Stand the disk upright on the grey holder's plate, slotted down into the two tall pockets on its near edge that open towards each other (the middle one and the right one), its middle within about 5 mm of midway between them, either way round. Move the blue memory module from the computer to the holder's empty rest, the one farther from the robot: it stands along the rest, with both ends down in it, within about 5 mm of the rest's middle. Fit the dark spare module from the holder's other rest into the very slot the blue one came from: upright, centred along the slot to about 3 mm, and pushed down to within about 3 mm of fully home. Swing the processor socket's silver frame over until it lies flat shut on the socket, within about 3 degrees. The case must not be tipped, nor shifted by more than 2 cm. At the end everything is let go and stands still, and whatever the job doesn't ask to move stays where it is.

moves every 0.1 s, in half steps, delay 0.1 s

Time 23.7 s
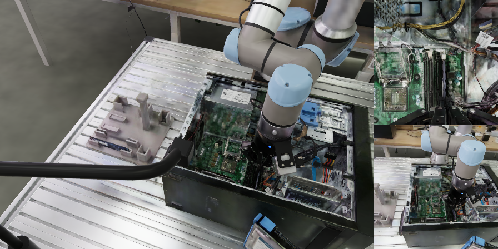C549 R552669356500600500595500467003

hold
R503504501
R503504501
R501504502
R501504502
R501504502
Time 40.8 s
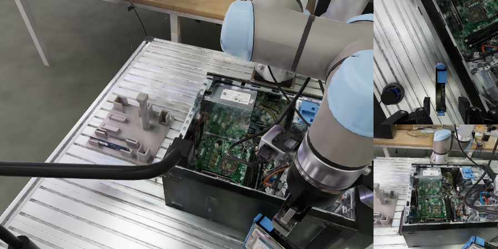C549 R548624302500600500571500571045

R498560496502502499489
R501566497
R501556497
R502550499
R499540498
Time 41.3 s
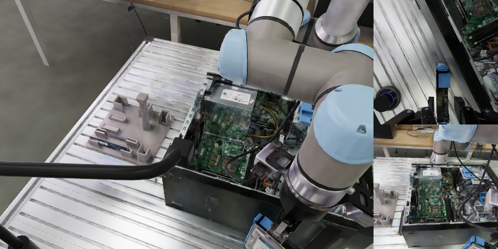C549 R548635302500600500571500570033

R500540500
R500536500
R501536502
R500528500
R500522500
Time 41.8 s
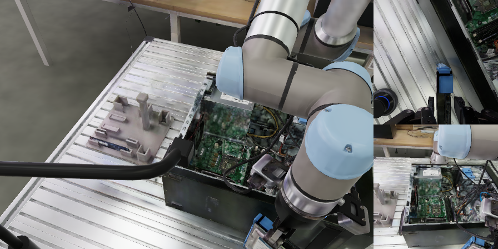C549 R548643302500600500571500570033

R500514500
R500510500
R500506500
R500504500
hold
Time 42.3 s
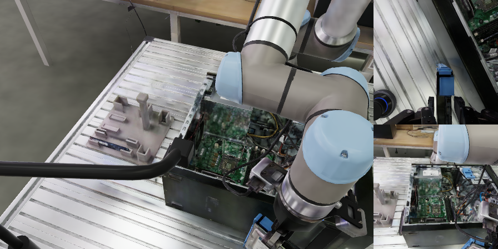C549 R548644302500600500571500570033

hold
R500502500500500500466
R500500500500500500466
R500500500500500500468
R500500500500500500473
R500500500500500500473
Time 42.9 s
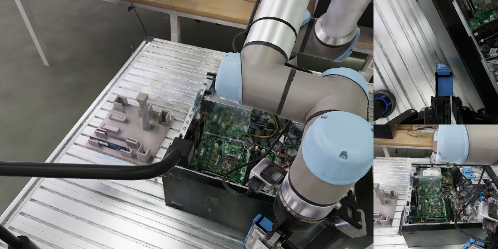C549 R548645302500600500571500570026

R500500500500500500473
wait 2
R500484500
R500470500
R500446500
R499430498
R499402498
R499382498
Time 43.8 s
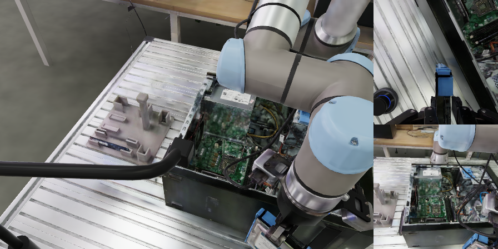C549 R548637302500600501571499570026

R499354498
R499342498
R497334499
R498336501
R479352527498498501490
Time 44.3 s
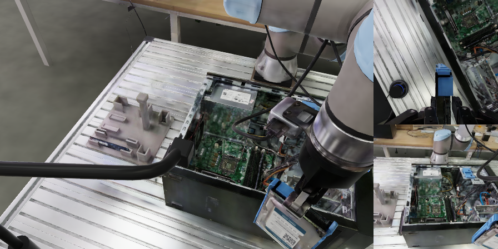C549 R548605302500600501571499570026

R459368552498496501490
R429422592500490500490
R416456608498488501490
R406490625498486501490
R405492624498488501490
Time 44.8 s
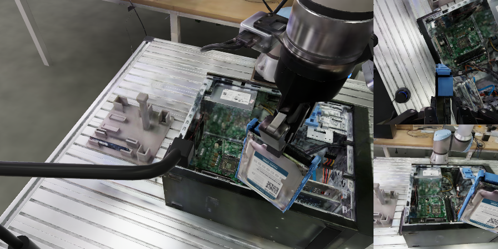C549 R535586318500600501567499574026

R405496624498486501490
R405498624498486501490
R405498624498486501490
R405496624500488500490
R405496624500488500490
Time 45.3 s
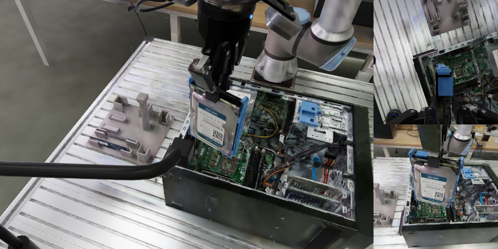C549 R514586345500600501559499581026

R408498625500486500490
R408498625498486501490
R407498623498486501490
R405498624498488501490
R405500624500488500490
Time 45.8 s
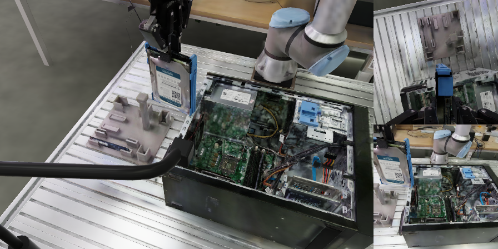C549 R492586373501600500550499587026

R405498624498488501490
R405498624498486501490
R407500623498486501490
R407500623501486502490
R408526616501486502490
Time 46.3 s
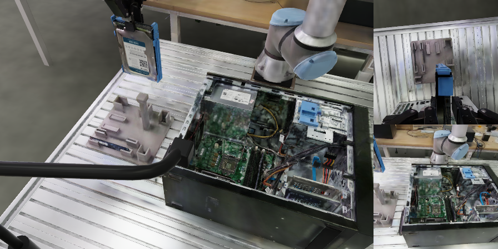C549 R471587401501600500541500591026

R412550610500486500490
R441600576500492500490
R465628546
R491646515
R495636509
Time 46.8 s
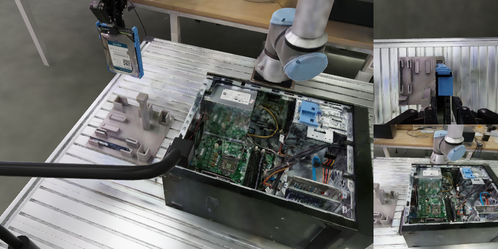C549 R457605419500600500534500594026

R501614502
R500594500
R500572500
R500564500
R500536500
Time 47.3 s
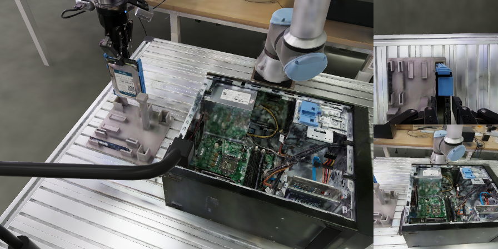C549 R457628420500600500534500594026

R500516500
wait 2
R499504498
R497510497
R499514498
R500514500
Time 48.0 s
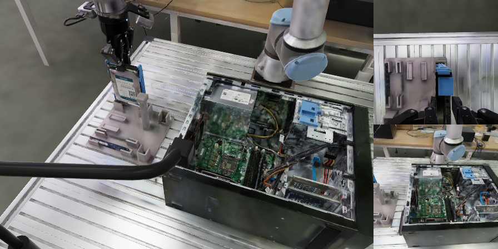C549 R456632419500600500534500594026

R500512500
R498508501
R500508500
R500506500
R500508500
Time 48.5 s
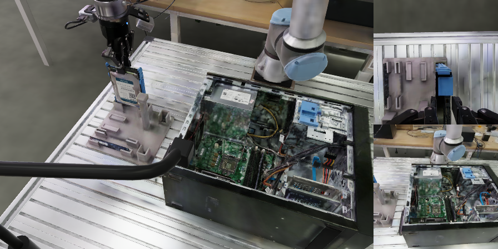C549 R456634419500600500534500594026

R500508500
R500514500
R500516500
R500522500
R502522499
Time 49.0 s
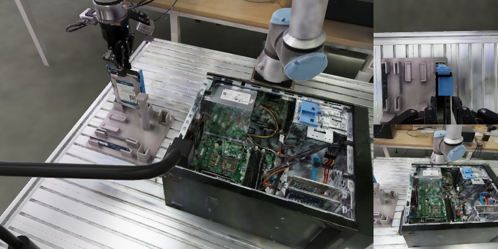C549 R456637419500600500534500594026

R500524500
R500524500
R500520500
R500516500
R500510500
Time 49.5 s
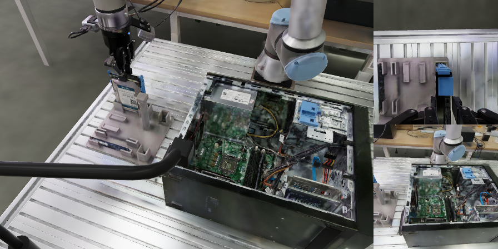C549 R456642419500600500534500594026

R500508500
R500506500
R500506500
R500504500
hold
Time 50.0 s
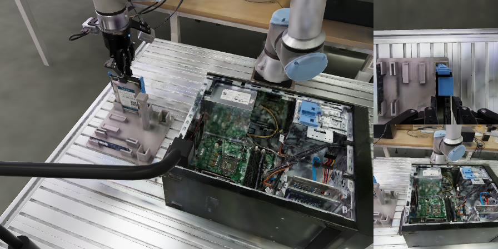C549 R456643419500600500534500594026

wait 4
R502504499
R502504499500498500490
R500504500
R500502500
R500502500
R500504500
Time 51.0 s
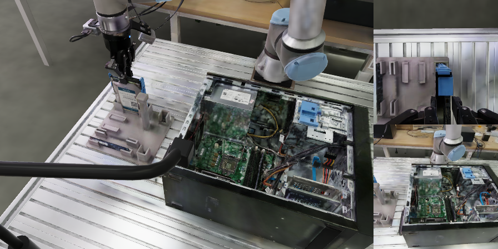C549 R456644419500600500534500594026

hold
R500500500
hold
R500498500
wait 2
R500498500500500500523
R500498500500500500523
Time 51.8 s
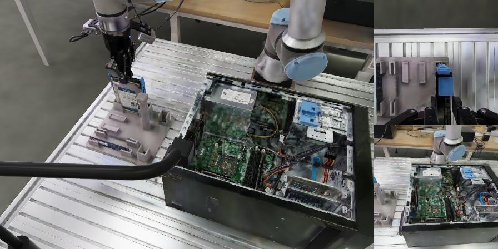C549 R456644419500600500534500594026

R500498500500500500523
R498498501501500502516
hold
hold
hold
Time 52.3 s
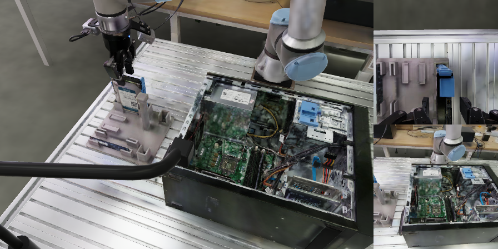C549 R456643419500600501534500594049

hold
R502470499
R502442499
R497410499
R497404499
R496408500
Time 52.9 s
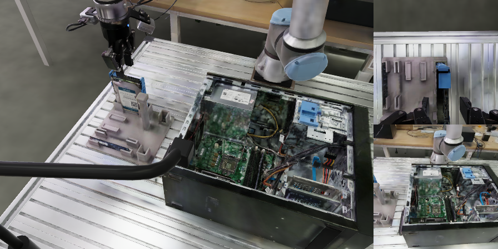C549 R457633419500600501534499594049

R498420501
R498454501
R498478501
hold
hold
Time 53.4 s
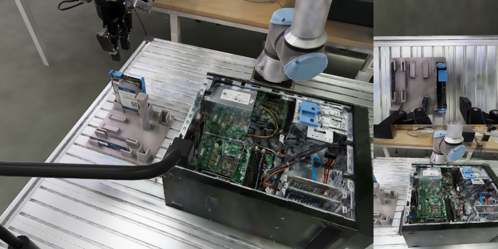C549 R456621419500600501534500594049

hold
hold
hold
hold
hold
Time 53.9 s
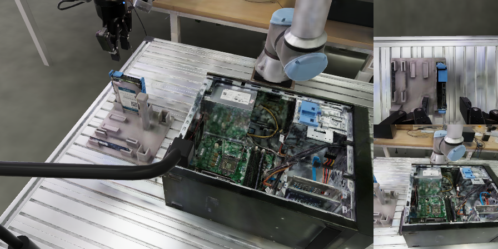C549 R456621419500600501534500594049

hold
hold
hold
hold
hold
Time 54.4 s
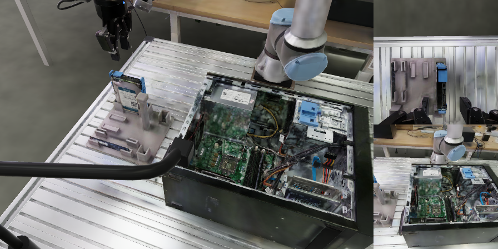C549 R456621419500600501534500594049

done
